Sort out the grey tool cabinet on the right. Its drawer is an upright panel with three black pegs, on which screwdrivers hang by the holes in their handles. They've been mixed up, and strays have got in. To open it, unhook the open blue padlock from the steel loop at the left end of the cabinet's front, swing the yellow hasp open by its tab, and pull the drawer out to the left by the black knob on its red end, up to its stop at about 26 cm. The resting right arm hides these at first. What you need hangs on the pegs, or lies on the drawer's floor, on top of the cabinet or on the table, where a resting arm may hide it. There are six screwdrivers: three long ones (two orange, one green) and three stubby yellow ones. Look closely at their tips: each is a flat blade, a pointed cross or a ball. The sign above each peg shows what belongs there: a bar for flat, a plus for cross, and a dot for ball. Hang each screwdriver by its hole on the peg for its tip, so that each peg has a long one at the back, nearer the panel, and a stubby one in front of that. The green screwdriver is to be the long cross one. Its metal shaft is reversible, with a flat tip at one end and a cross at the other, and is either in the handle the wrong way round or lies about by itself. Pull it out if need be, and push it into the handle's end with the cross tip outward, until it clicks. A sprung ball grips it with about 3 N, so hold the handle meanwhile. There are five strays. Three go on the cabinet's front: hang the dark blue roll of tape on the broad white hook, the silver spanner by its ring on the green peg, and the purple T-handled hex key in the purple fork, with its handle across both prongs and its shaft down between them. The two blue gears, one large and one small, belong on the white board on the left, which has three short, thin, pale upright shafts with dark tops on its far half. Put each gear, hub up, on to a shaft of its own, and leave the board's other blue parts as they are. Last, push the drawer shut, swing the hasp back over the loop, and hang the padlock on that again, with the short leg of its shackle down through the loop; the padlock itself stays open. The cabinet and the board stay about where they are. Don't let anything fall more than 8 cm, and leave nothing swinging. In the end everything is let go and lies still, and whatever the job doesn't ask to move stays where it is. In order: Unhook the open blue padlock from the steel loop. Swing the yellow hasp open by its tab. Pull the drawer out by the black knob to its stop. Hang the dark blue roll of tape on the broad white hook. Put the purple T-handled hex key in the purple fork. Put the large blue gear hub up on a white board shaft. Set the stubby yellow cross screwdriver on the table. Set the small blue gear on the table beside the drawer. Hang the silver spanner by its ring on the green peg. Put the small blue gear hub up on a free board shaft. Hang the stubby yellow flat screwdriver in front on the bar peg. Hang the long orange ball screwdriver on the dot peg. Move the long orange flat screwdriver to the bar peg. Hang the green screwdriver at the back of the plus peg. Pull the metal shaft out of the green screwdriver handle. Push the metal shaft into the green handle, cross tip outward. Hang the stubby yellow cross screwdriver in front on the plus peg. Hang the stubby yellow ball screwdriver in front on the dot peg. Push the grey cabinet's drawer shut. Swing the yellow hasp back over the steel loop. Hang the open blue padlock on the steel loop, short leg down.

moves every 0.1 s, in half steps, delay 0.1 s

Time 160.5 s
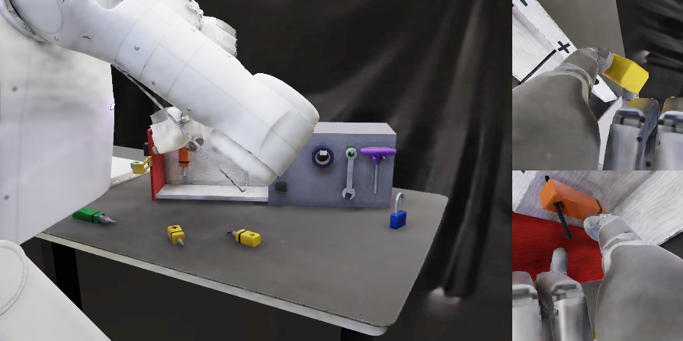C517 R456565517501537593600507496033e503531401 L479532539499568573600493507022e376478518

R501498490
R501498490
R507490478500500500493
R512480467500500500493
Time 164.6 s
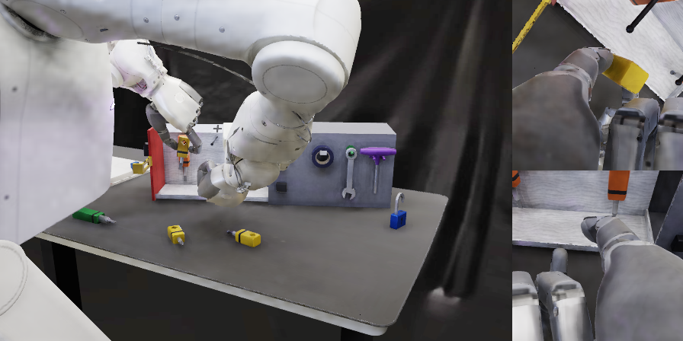C517 R484578498483499599568428511028e515505392 L458566511498581559599511488022e372478519

L484510505512508505490e504492498
hold
hold
hold
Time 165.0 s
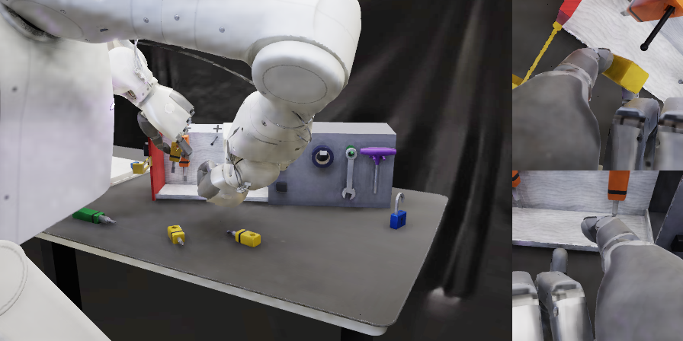C517 R484578498483499599568428511028e515505392 L454568513500576566598515484022e373476519

hold
L500500506
L499502512500500498490
L501502514500496498490
L501500514500492500490
L501500512500492500490
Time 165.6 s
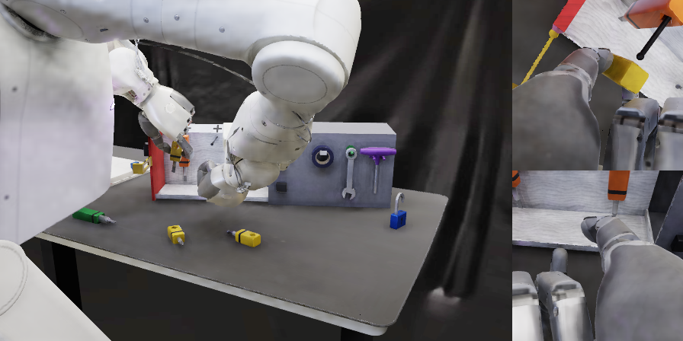C517 R484578498483499599568428511028e515505392 L454569515498576565598514486022e372476519

L501500512502494500490
L501500510500494500490e506494496
L501500508500494500490
L501500508500494498490
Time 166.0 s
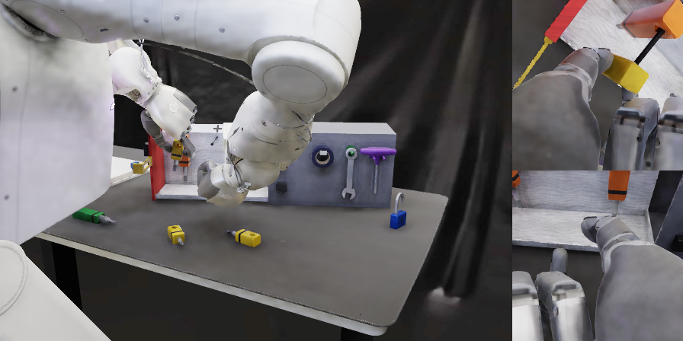C517 R484578498483499599568428511028e515505392 L455568517495575565599514491022e373476519

L499500508
L499500508500496500490
L499500508500494500490
L501500508
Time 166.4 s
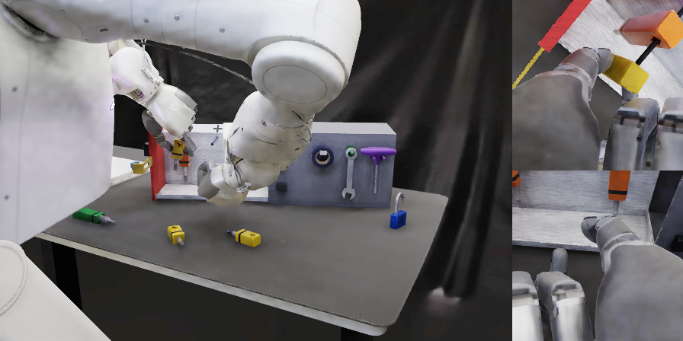C517 R484578498483499599568428511028e515505392 L454568519494576565599514494022e373477519

L501500508500496500490
L500500506500494500490
L500500506
L499500508500496502490
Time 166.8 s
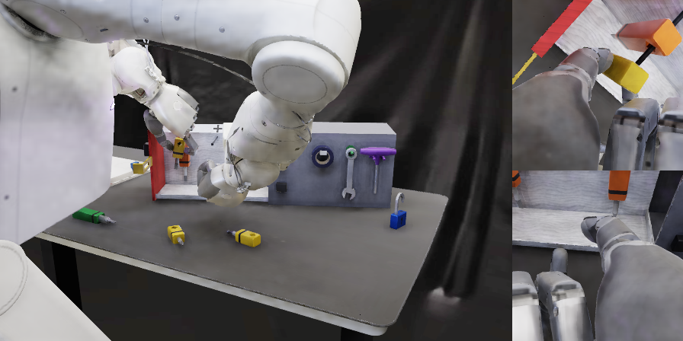C517 R484578498483499599568428511028e515505392 L455568520491576565599513498022e373477519

L501500508500494502490
L501502508500494500490
L500502506
hold
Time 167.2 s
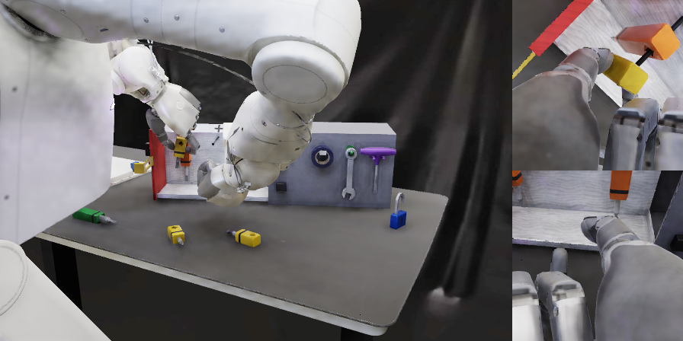C517 R484578498483499599568428511028e515505392 L455568522489576564599514501022e373478519

hold
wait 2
L500500500500504500490
L502498500500508500490
L502498504
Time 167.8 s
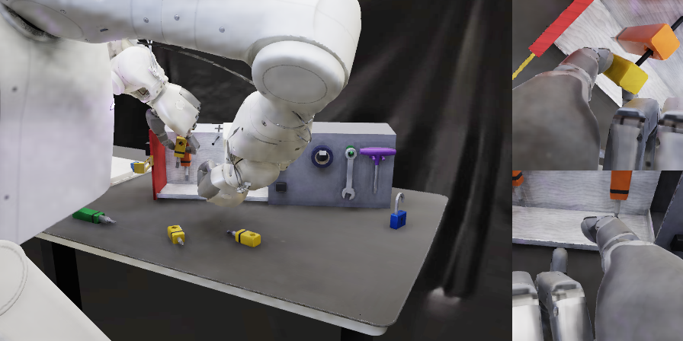C517 R484578498483499599568428511028e515505392 L455568522491576565599514498022e373477519

L500498506
L501498508
L501500508
L501500508
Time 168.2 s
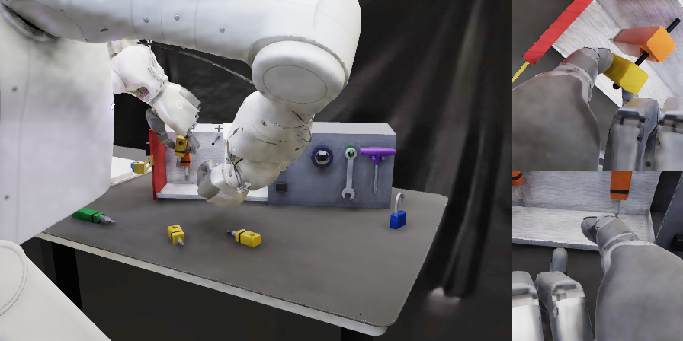C517 R484578498483499599568428511028e515505392 L455568523491576565599514498022e373477519

L501500508
L500500506
hold
hold
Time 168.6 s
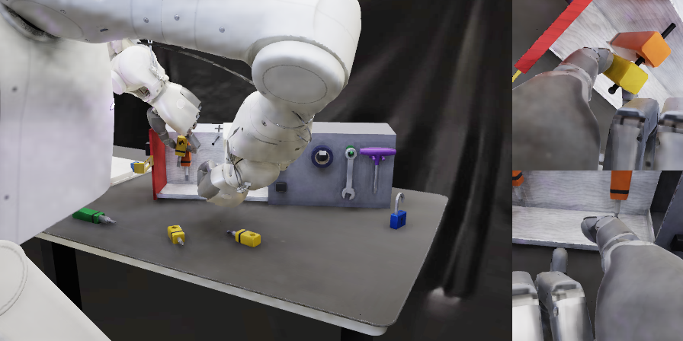C517 R484578498483499599568428511028e515505392 L455568524491576565599514498022e373477519

hold
hold
L500500500500498500516
L500500500500498500516
L500500500500500500514
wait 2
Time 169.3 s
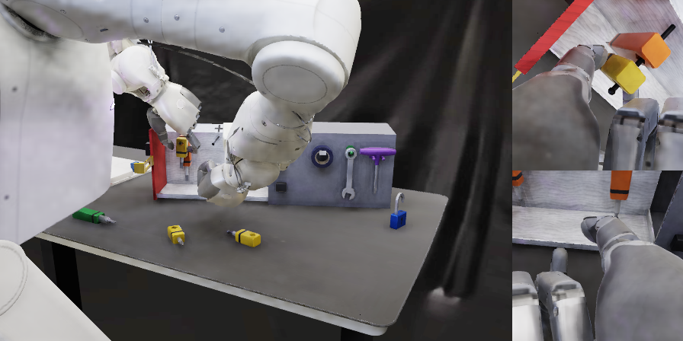C517 R484578498483499599568428511028e515505392 L455568524491576565599514498031e373477519

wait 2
L501500490
L499498480
L499500486
L501498488
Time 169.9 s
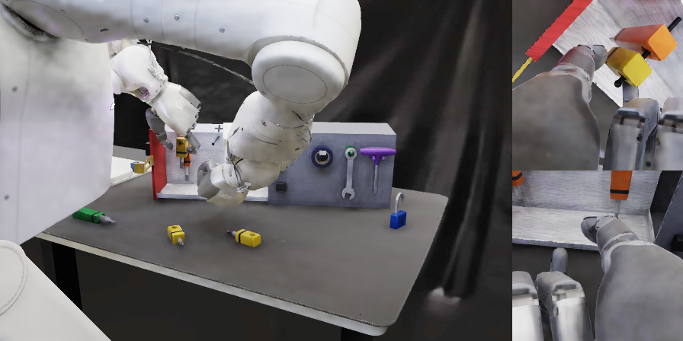C517 R484578498483499599568428511028e515505392 L455568522491576565599514498031e373477519

L501494482
L499494482
L499496484
L501496486
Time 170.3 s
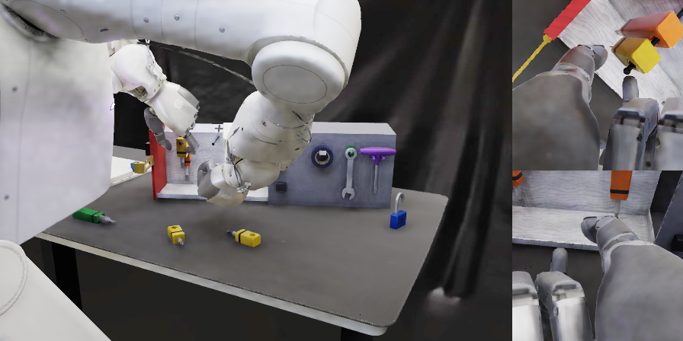C517 R484578498483499599568428511028e515505392 L455567518491576565599514498031e374477519

L501496488
L501496488
L501498490
L491488479500500500506
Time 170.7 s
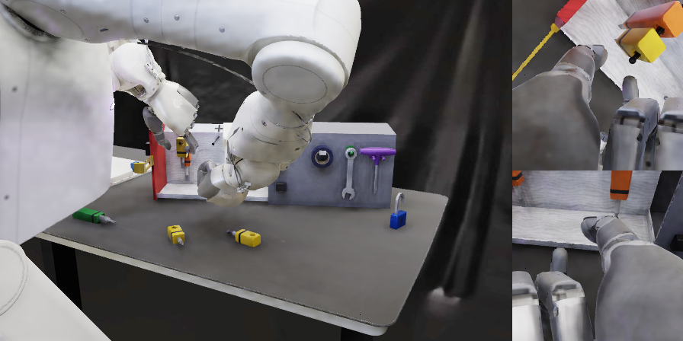C517 R484578498483499599568428511028e515505392 L455566516491576565599514498031e374477519

L484478469500500500506
L491486481
L498496498
hold
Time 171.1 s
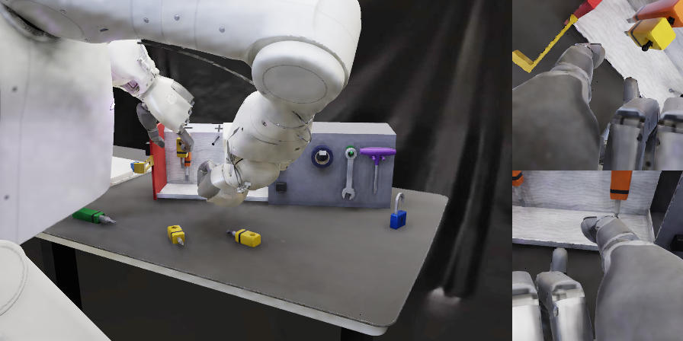C517 R484578498483499599568428511028e515505392 L453564512491576565599514498036e372476519

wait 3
L492504493490502499500e488500503
L472512474470506502500e459498511
L453510457452510501500e431496516
L447498444444512498500e415496513
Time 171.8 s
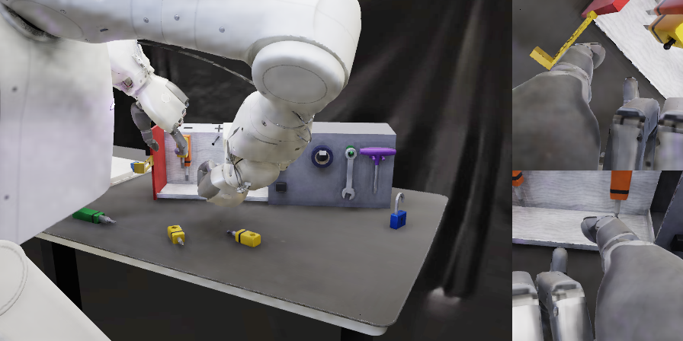C517 R484578498483499599568428511028e515505392 L448565506493588547599513490036e365475521

L451488445450514497500e421498509
L470486464468510494500e448498503
L489494489488504497500e480500501
hold
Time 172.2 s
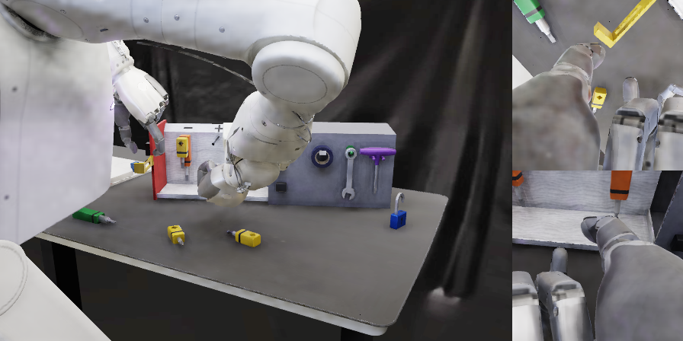C517 R484578498483499599568428511028e515505392 L441563498498597524598507480036e353475522

hold
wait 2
L496506496496496498500e494508502
L487520483478488495500e474528502
L474536468456478491500e448552503
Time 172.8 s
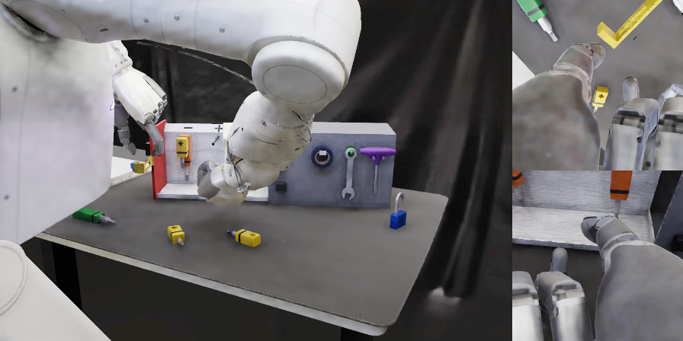C517 R484578498483499599568428511028e515505392 L440565496499599517599504483036e348479522

L462546463443468486500e422570497
L450550465437456482500e403578484
L440550474435446482500e392574469
L429550487439438484500e389564455
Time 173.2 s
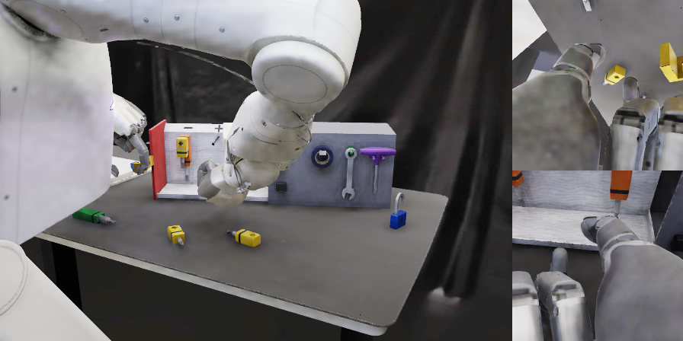C517 R484578498483499599568428511028e515505392 L430575489514595473598490517036e331492518

L418550503447434489500e391546445
L411548512456436493500e402528439
L413542516468442496500e419512445
L425534513478454499500e443500456
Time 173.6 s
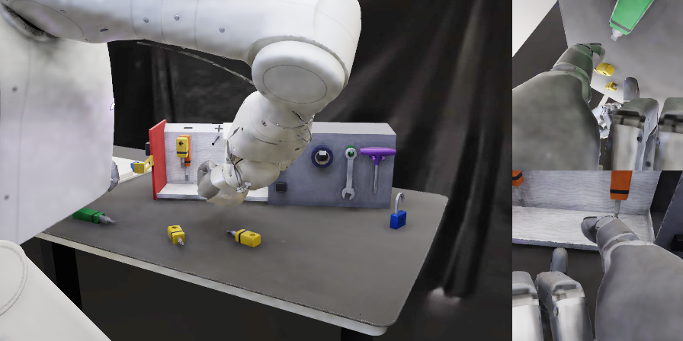C517 R484578498483499599568428511028e515505392 L412585491539581456578496562036e311500508

L451520509488474501500e468498474
L482508503496490502500e489498489
hold
hold
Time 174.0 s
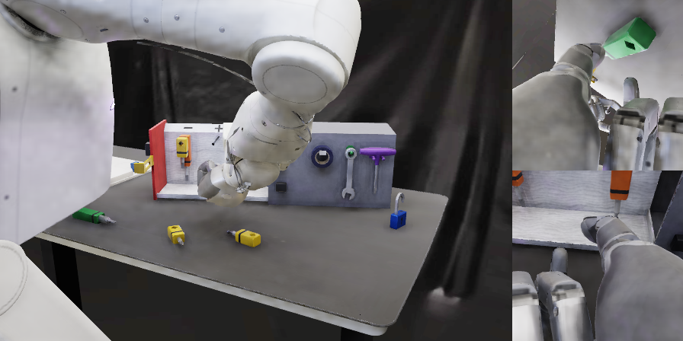C517 R484578498483499599568428511028e515505392 L406587492543579457570500571036e306500504

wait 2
L502508498
L504516496
L506518494
L506516494
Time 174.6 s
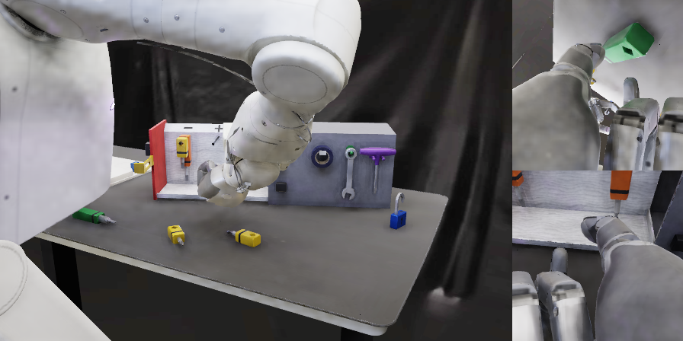C517 R484578498483499599568428511028e515505392 L407590491544579457570500571036e307501505

L506518494
L504520494
L504518494
L504514496
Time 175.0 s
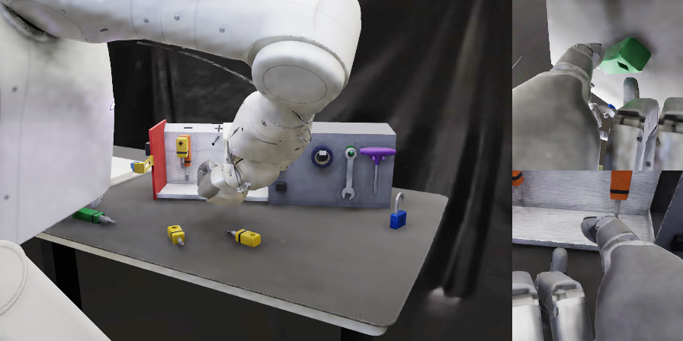C517 R484578498483499599568428511028e515505392 L408594490544579457570500571036e310504506

L502512496
L502508498
L502506498
L500504500500500498462
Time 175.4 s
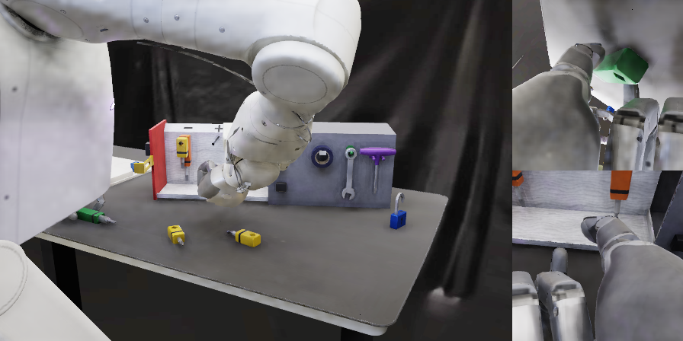C517 R484578498483499599568428511028e515505392 L408596490544579457570500571036e311505506

L500502500500500498462
L500500500500500500480
L500500500500500500480
L500500500500500500480
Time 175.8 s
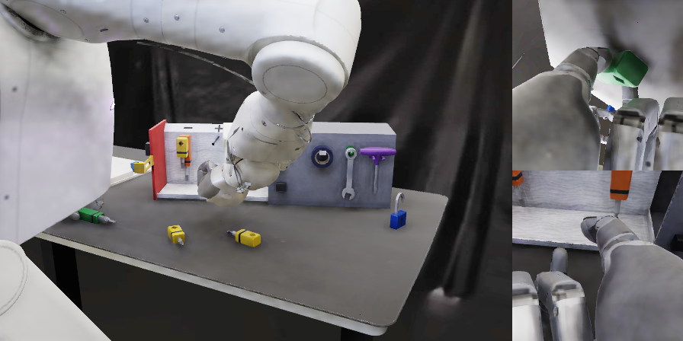C517 R484578498483499599568428511028e515505392 L408596490544579457570500571023e311505506

L500492500
L500486500
L500480502
L500474502
L500472502
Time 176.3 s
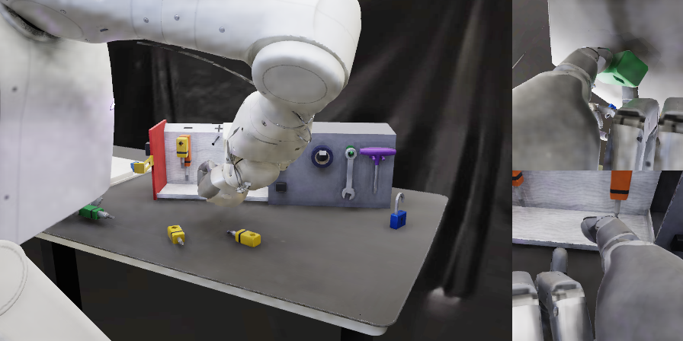C517 R484578498483499599568428511028e515505392 L408592489544578456570500571023e309503506

L500474502
L500486502
L500496502
hold
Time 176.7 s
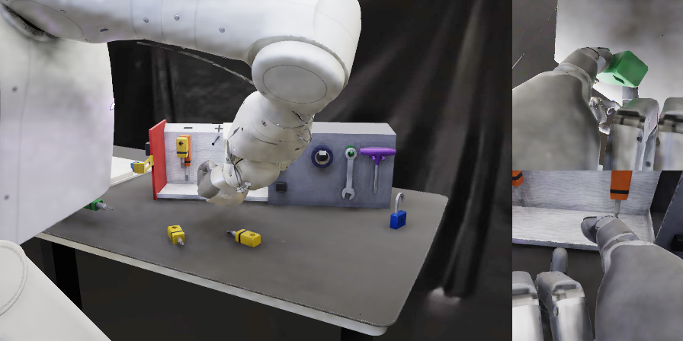C517 R484578498483499599568428511028e515505392 L408589489544578457570500571023e308501505

hold
L532470508512516495490e509496509
L591406522543548485490e526488526
L620360534567564480490e540478535
L588386528559548488490e532478528
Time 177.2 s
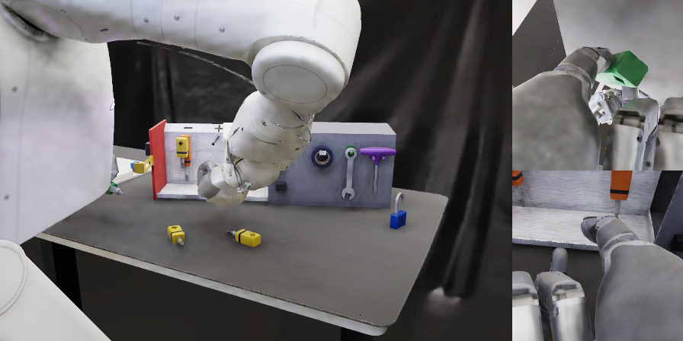C517 R484578498483499599568428511028e515505392 L421575493540584465584481551023e310500508

L535452512526518496490e515490511
L506492500
hold
hold
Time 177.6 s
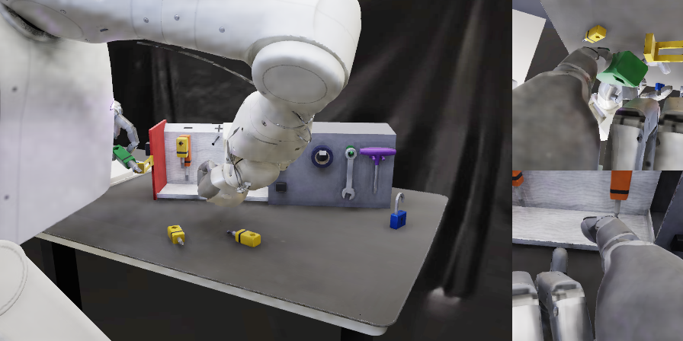C517 R484578498483499599568428511028e515505392 L429565495539589476589470534023e314497511

hold
L506500500502502502490e508500505
L524498504508504507490e529496518
L546494507515506515490e558488534
L561488510525510522490e581478541
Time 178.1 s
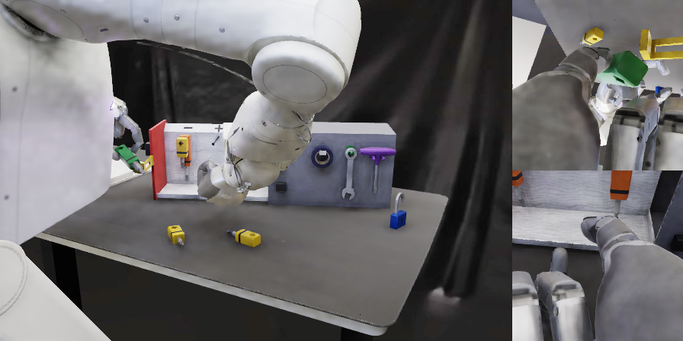C517 R484578498483499599568428511028e515505392 L433565496533592480592474530023e322495515

L567482514534512524490e601462543
L569476521544510527490e614444537
L564466528554510528490e619430526
L556456534560510528490e616420510
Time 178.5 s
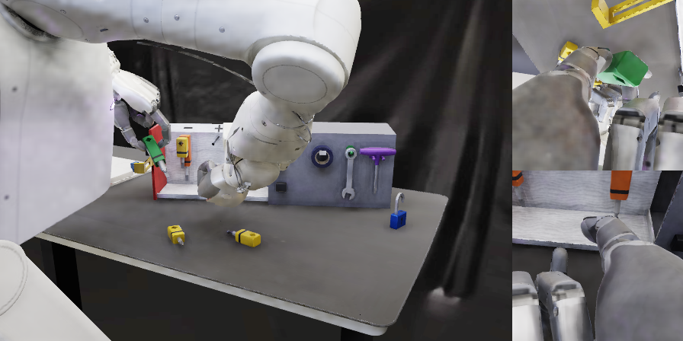C517 R484578498483499599568428511028e515505392 L447560502513599511598486516023e343485521

L546450537561508524490e606418497
L536448532555506518490e587426486
L526454526545502513490e567442482
L517472515528502508490e541466487
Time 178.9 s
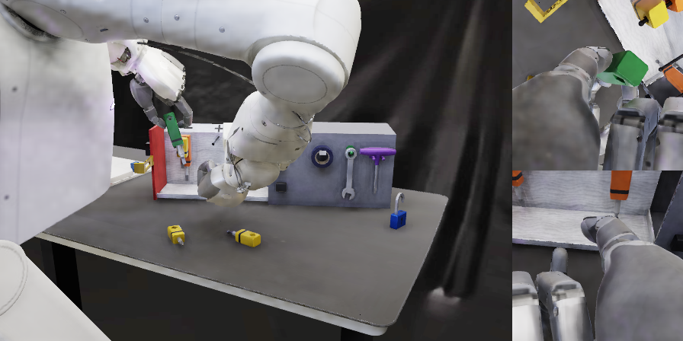C517 R484578498483499599568428511028e515505392 L455550509499587549599496509023e361472521

L506490504510502505490e514488495
hold
hold
hold
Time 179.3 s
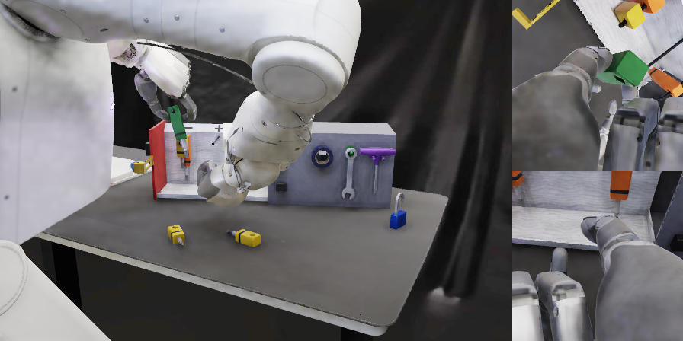C517 R484578498483499599568428511028e515505392 L456548510498585553600497508023e365468520

hold
R500500500500500498500e500500500
R502502500500498494500e500500502
R502504500503494486500e502498504
R504504502505490480500e502498506
R504504504506488474500e502498506
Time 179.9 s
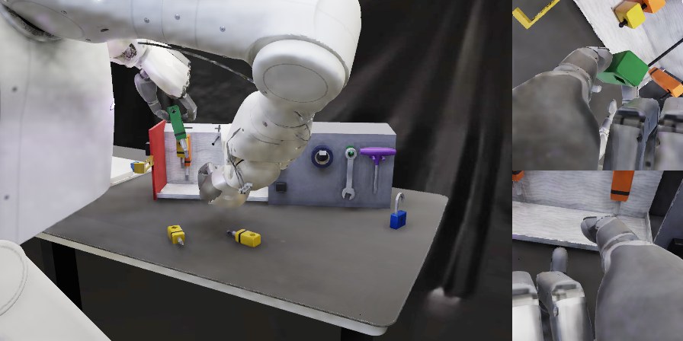C517 R484578499479499598561421512028e515505393 L456548510498585553600497508023e365468520

R504504506506488468500e501498508
R506502506508486464500e501496510
R507500509511482461500e501494510
R507498510513482459500e503494512
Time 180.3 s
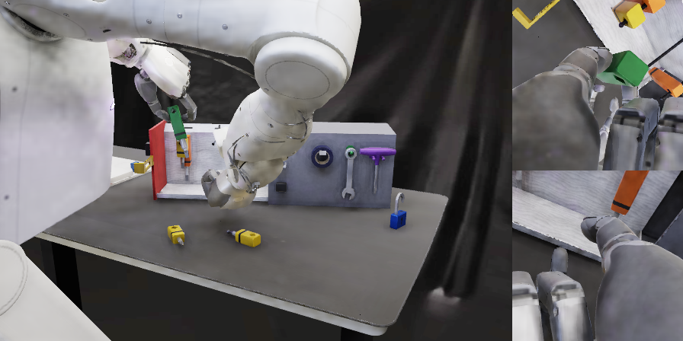C517 R485579500467500595536407512028e515504395 L456548510498585553600497508023e365468520

R507494512517480455500e503494512
R507490514519478451500e503494512
R505486516521476451500e503492512
R503480518521474449500e503490514
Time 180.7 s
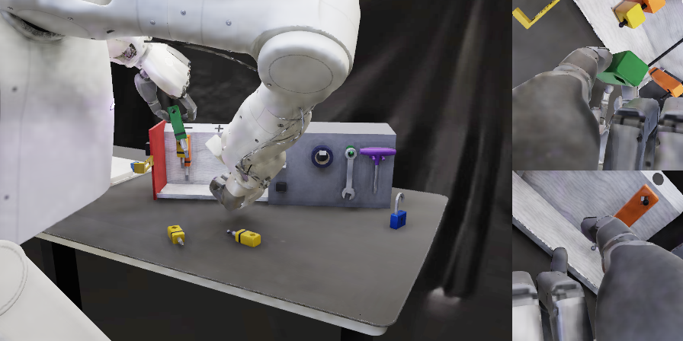C517 R487577503452502588499400501028e516502397 L456548510498585553600497508023e365468520

R499476518525474450500e503490512
R495472518527472450500e503490512
R489470517527470450500e503488514
R483468515529470452500e503488514
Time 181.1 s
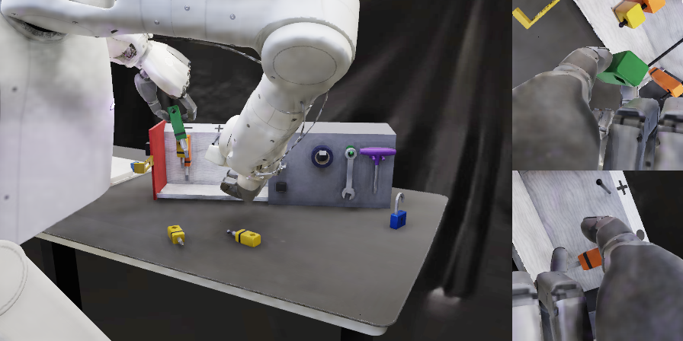C517 R485571507436507576463410478028e516500400 L456548510498585553600497508023e365468520

R479468511531470454500e501488512
R476468506529468458500e501488512
R470470502529466460500e501486510
R468474498529466462500e501488512
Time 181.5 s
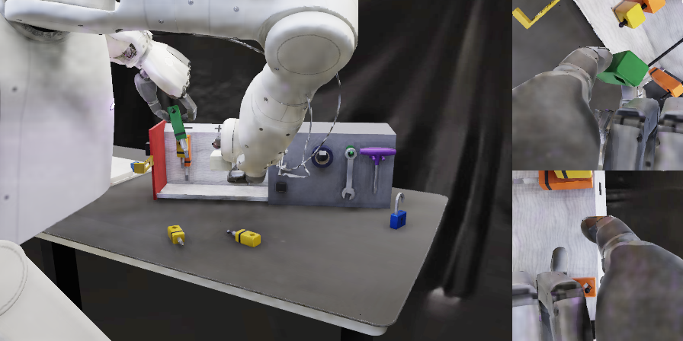C517 R481566508424514563447431452028e517498403 L456548510498585553600497508023e365468520

R468478494526468464500e501488510
R468480492524470468500e501488508
R469484488522472471500e501488508
R471488486520472473500e501490508
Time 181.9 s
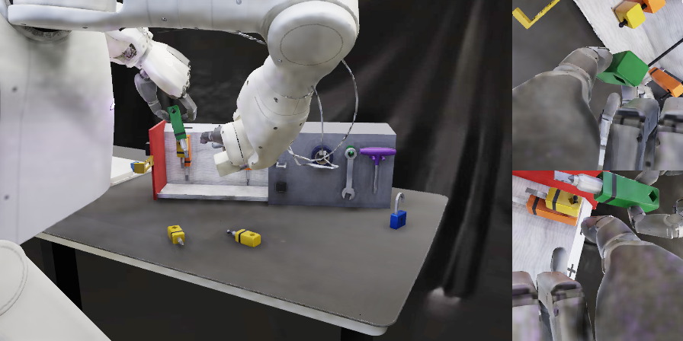C517 R473561506415527546447460425028e517495405 L456548510498585553600497508023e365468520

R475490486518474477500e500490506
R479492487515480483500e500492506
R483496487511484487500e500494504
R487498491507488490500e500496502
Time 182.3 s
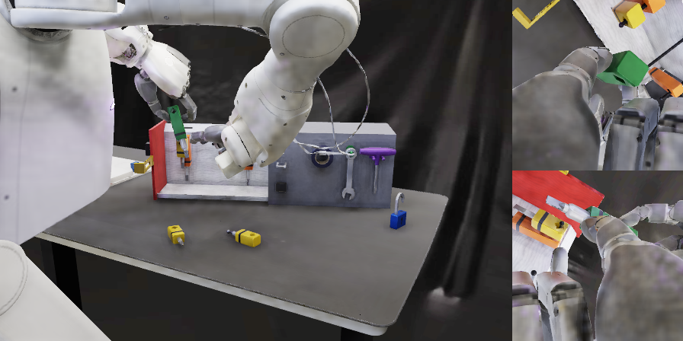C517 R468560503413535535456476414028e517493406 L456548510498585553600497508023e365468520

R492498495504492494500e500498502
R496498498e500498500
hold
hold
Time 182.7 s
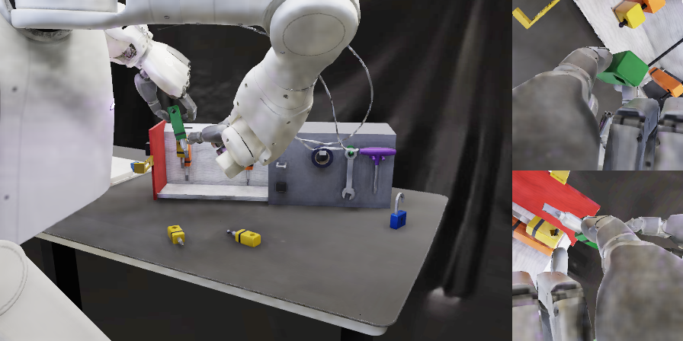C517 R467559502413536533458479412028e517493408 L456548510498585553600497508023e365468520

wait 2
R486506507502498498500e499504512
R461518519504496494500e496512538
R457520519504498494500e493512540
R477510509e497506520
R496502502
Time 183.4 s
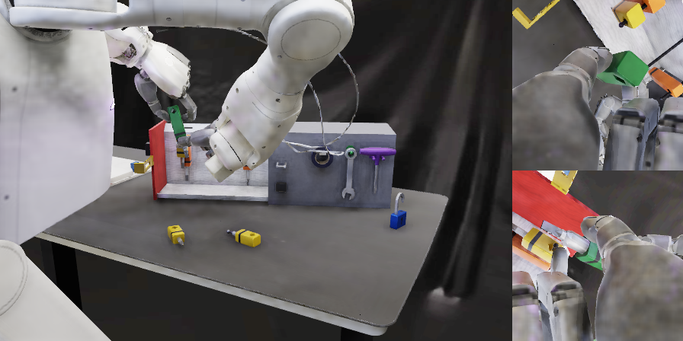C517 R461562505413538532459482411028e516494412 L456548510498585553600497508023e365468520

hold
hold
hold
R500500500500500500473
R500500500500500500473
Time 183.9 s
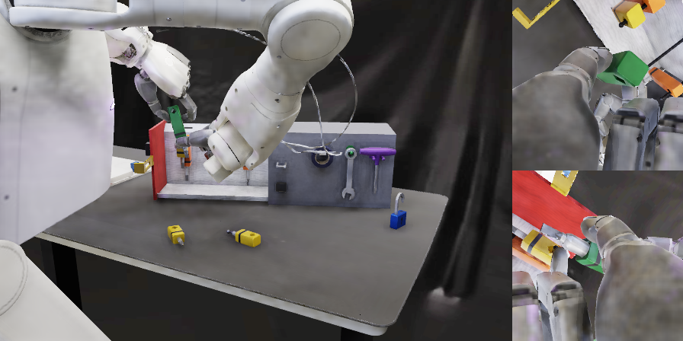C517 R461562505413538532459482411019e516495413 L456548510498585553600497508023e365468520

R500500500500500500493
R500500500500500500493
R500500500500500500493
R502504500
R502508498
